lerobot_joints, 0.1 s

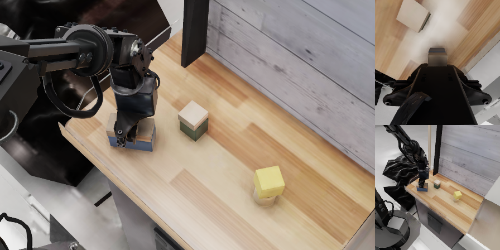R joints 22 7 40 -4 43 81, 235 94 46, 0 0 -100, -84 -54 0, 28. Camera 19 -194 633, 39 34 -86, 66 -75 0
{"j1.pos": 22.1, "j2.pos": 6.6, "j3.pos": 39.8, "j4.pos": -4.1, "j5.pos": 43.1, "j6.pos": 81.5, "grip.pos": 55}

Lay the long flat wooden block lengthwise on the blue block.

{"j1.pos": 22.2, "j2.pos": 6.8, "j3.pos": 39.8, "j4.pos": -4.1, "j5.pos": 42.9, "j6.pos": 81.5, "grip.pos": 100}
